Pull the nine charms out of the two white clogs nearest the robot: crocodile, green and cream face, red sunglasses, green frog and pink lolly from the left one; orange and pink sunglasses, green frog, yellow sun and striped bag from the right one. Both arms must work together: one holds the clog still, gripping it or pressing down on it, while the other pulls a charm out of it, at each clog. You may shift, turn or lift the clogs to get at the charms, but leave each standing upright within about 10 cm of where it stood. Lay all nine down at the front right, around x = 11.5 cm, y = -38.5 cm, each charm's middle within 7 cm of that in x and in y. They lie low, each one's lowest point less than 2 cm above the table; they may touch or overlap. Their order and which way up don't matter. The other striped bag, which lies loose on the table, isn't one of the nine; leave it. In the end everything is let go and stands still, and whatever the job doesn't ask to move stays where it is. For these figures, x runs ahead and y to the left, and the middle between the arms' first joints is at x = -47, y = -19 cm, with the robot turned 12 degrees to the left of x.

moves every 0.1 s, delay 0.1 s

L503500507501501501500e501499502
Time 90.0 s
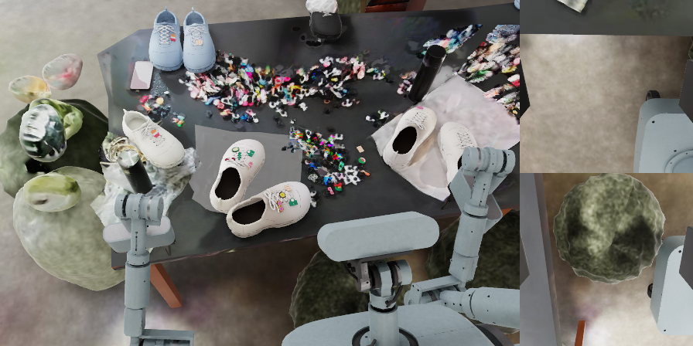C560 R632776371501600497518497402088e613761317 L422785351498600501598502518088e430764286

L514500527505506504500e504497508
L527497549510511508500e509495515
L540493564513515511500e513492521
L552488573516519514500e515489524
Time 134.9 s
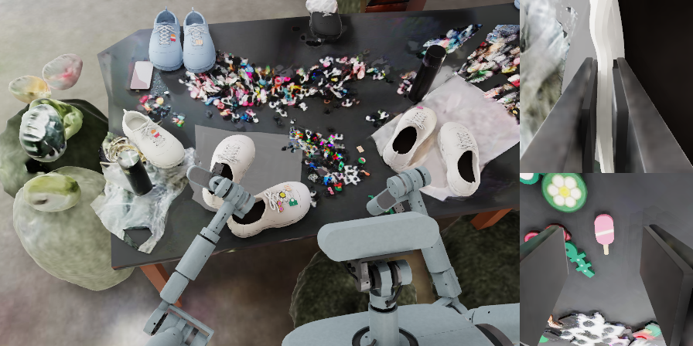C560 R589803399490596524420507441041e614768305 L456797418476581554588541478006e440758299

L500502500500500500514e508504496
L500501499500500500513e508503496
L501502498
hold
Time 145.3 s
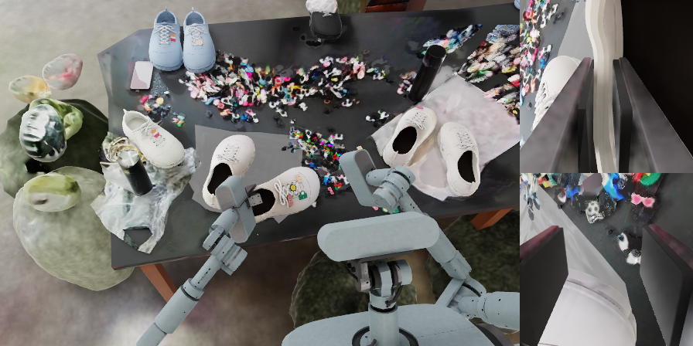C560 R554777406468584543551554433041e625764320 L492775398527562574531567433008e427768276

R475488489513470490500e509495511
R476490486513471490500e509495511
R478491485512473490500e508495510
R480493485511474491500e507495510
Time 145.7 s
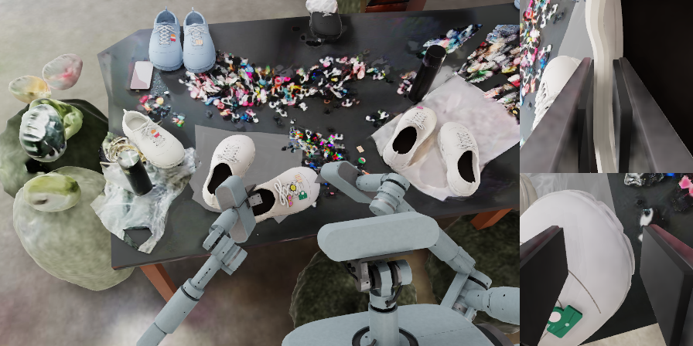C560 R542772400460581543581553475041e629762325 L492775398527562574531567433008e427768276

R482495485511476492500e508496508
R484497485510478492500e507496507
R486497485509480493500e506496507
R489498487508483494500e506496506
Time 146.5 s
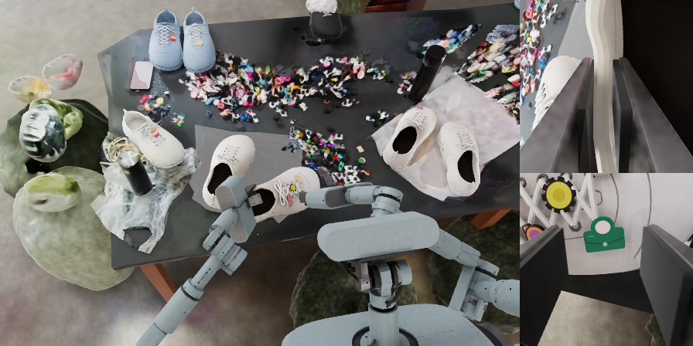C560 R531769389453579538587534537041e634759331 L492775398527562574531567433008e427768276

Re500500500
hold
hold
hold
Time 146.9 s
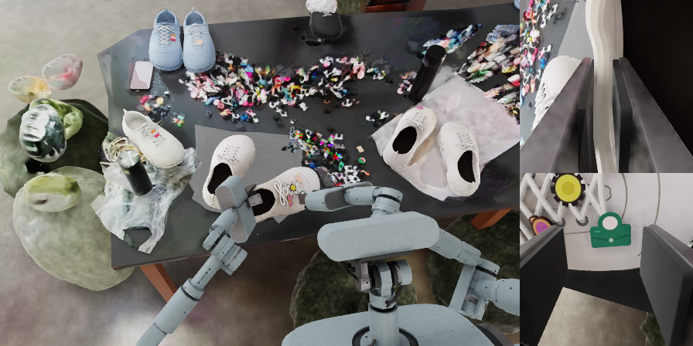C560 R530769388452580537586533540041e634758331 L492775398527562574531567433008e427768276

hold
R499505503503499500500
R497509506504497500500
R498511505504497500500
R498509505504497500500e500508488
R498508503e494508488
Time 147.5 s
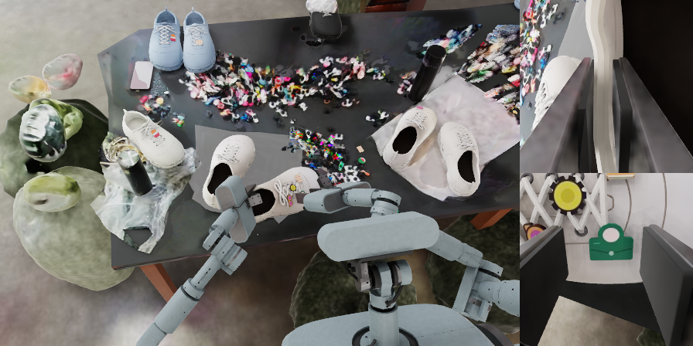C560 R529772390450577540584530545041e636759330 L492775398527562574531567433008e427768276

R496507503
R496506503
R497505503
R498503502
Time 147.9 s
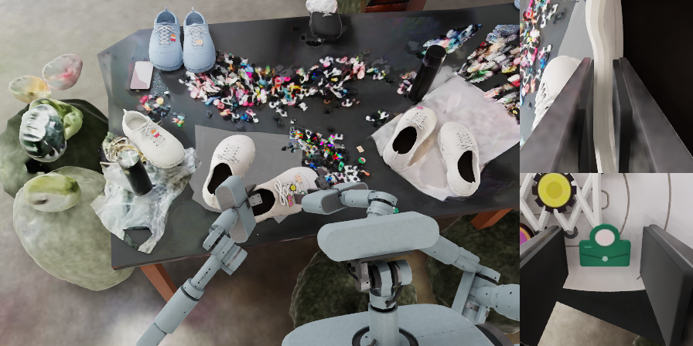C560 R527775391450577540583530547041e634761327 L492775398527562574531567433008e427768276

R500501500500500500460e494504494
R500500500500500500460e494504494
R499500499499501500475
R500500500500500500475
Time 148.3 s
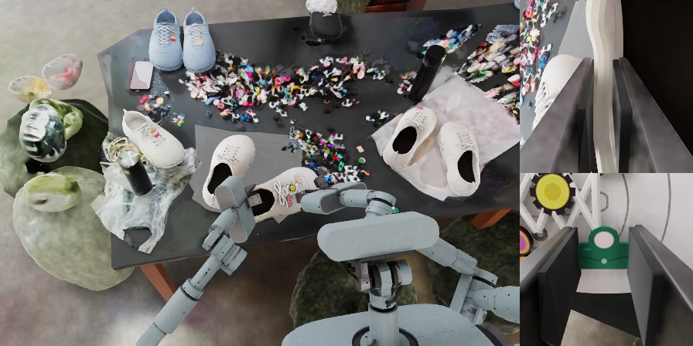C560 R527775392450577540583530546026e633762326 L492775398526562574531567433008e427768276

R500500500500500501475
R502497498
R503495497
R505492496
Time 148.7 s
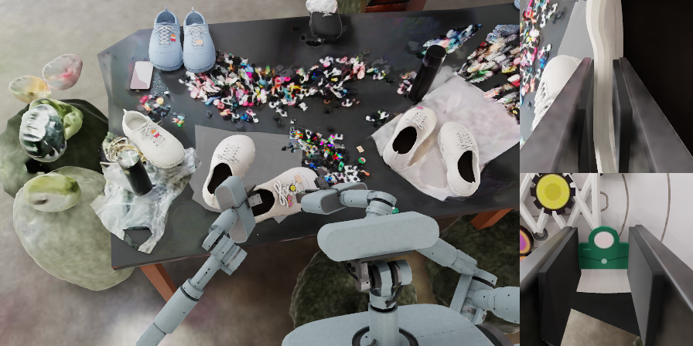C560 R527775391450577540583530546026e633762325 L492775398527562574531567433008e427768276

R507490495
R506490495
R503494497e495502496
Re495502495
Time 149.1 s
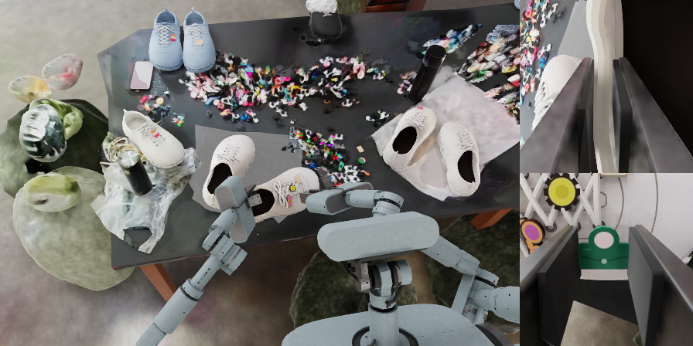C560 R530771389450577540583530546026e634762325 L492775398527562574531567433008e427768276

hold
hold
hold
R522515509497505496490e506501499
R578550527489517487490e523504495
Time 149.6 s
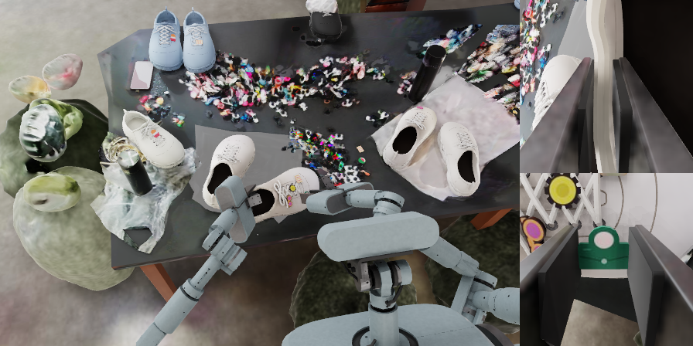C560 R532772390451578540584530545026e634763324 L492775398527562574531567433008e427768276

R640578534481529479490e541505490
R593548519488519487490e528503493
R601541507488521487490e529502492
R640550498482529482490e538501489
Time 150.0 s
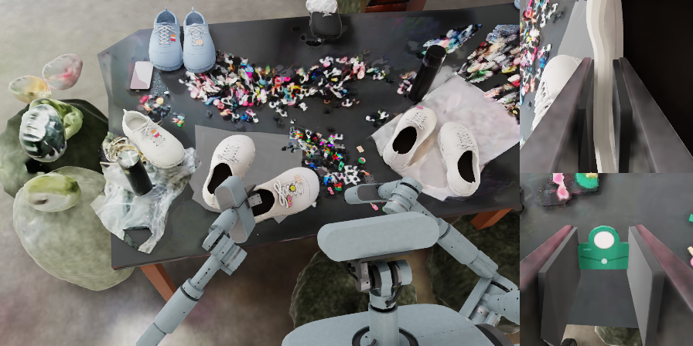C560 R576795400483593533599514510026e646764321 L492775398527562574531567433008e427768276

R609534495486522486490e530499492
R540511496495508495490e511499497
R506502499
hold
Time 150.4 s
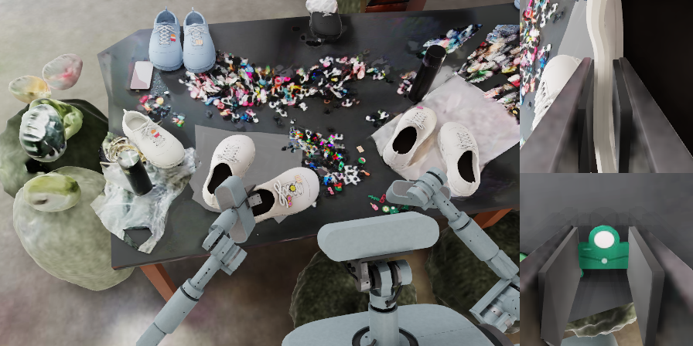C560 R611807399505598520599498485026e656764319 L492775398527562574531567433008e427768276

hold
hold
R500500500500500500514
R500499500500500500510
R500494500
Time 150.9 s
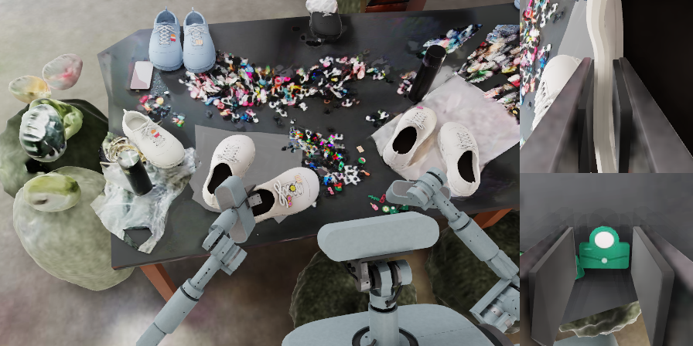C560 R610807399505598520599498485035e656764319 L492775398527562574531567433008e427768276

R500488500
R500492500
R500498501
hold
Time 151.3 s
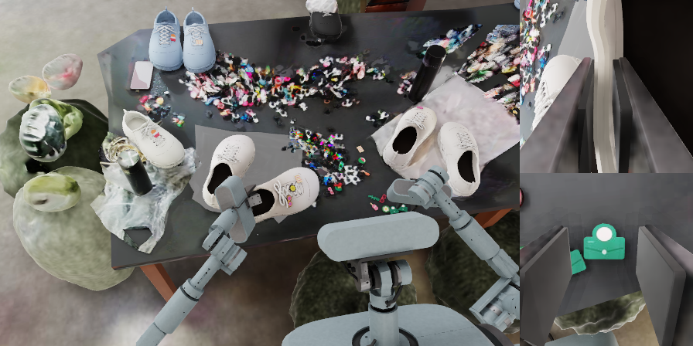C560 R610804398505598520599498485037e654764319 L492775398527562574531567433008e427768276

hold
R488499500502497500500e495501500
R455495500506491502500e481505498
R416486496512484505500e465508494
R384472489517479508500e453509490
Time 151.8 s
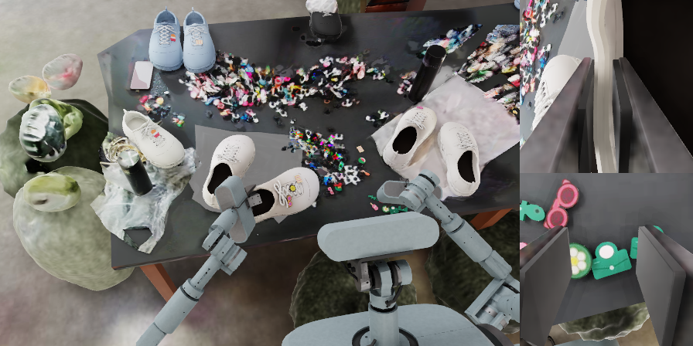C560 R597802399501596527600501494037e649765319 L492775398527562574531567433008e427768276

R367456479520476511500e446508488
R366439469522476514500e445505486
R380431462520479515500e449502485
R408436464516484513500e458499488
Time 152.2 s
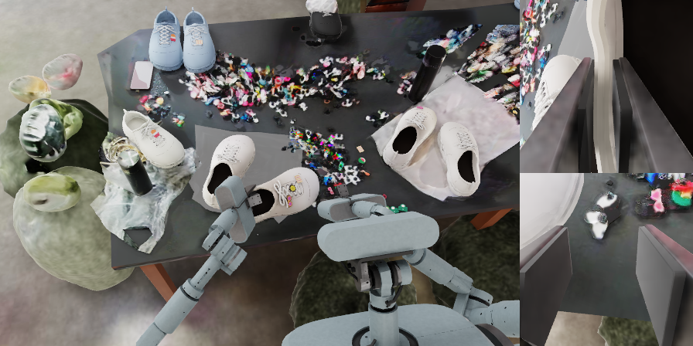C560 R535777387467578552592516535037e627768314 L492775398527562574531567433008e427768276

R446457475510491508500e474498492
R480484489504496503500e490499497
R497498498
hold
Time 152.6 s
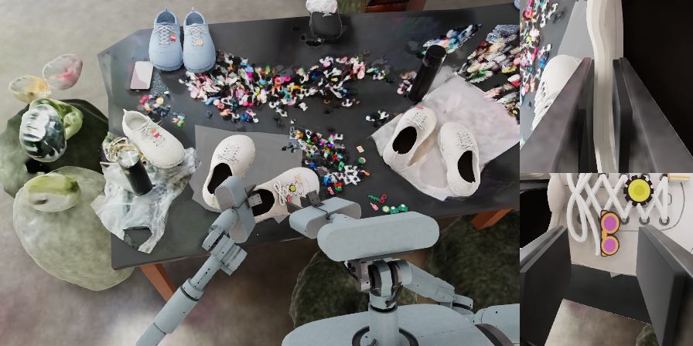C560 R521766380456570556588520544037e618767311 L492775398527562574531567433008e427768276

hold
hold
hold
R498504504500500500492
R496508507500501500491
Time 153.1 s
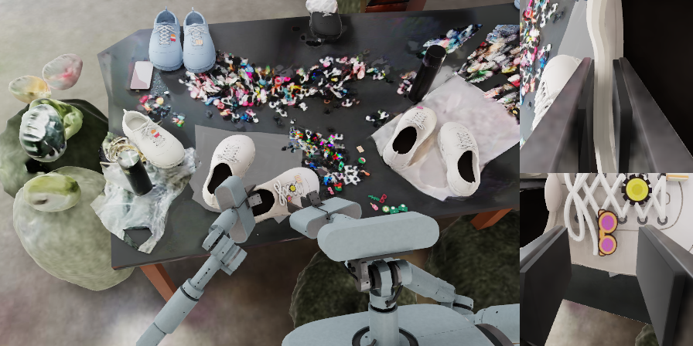C560 R521766381456570556588520544034e618768311 L492775398527562574531567433008e427768276

R496511507
R495511508
R496509507
R497508506
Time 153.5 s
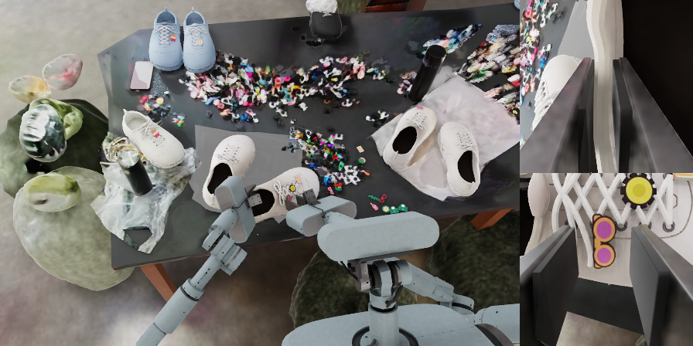C560 R519770384456570557588519544029e619768311 L492775398527562574531567433008e427768276

R496508506
R496506505
R498503503499500500471
R500501501499500500471
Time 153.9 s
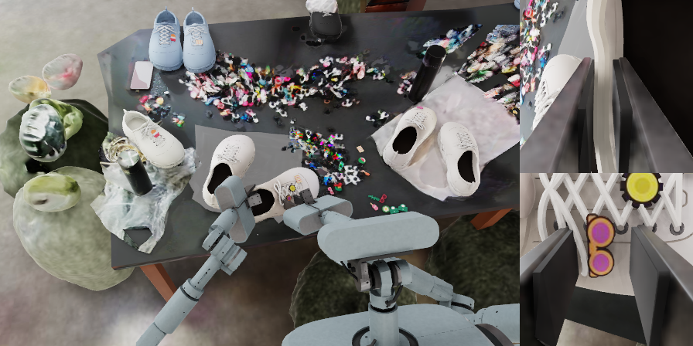C560 R518773386456570556588519544021e619768311 L491775398526562574531567433008e427768276

R500500500500500500488
R500500500500500500488
R501500501500500500488
R501497498
R503495496
R505493494
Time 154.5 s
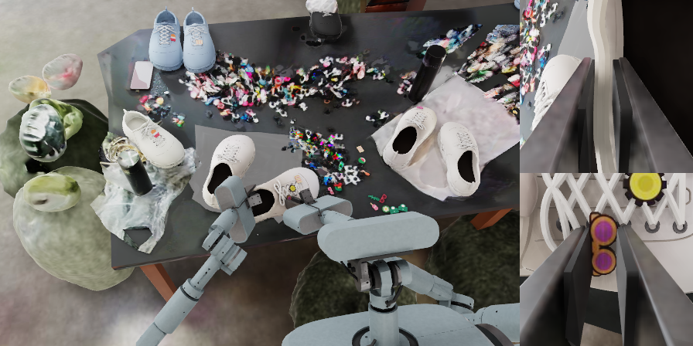C560 R518773386456571556588520544013e618767311 L492775398527562574531567433008e427768276

R505491492
R505490492
R506491492
R506491492
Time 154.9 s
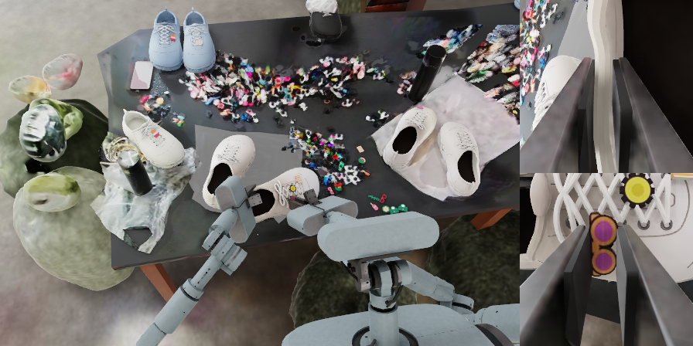C560 R521768382456571556588520544013e619768311 L492775398527562574531567433008e427768276

R504493493
R501496497
hold
hold
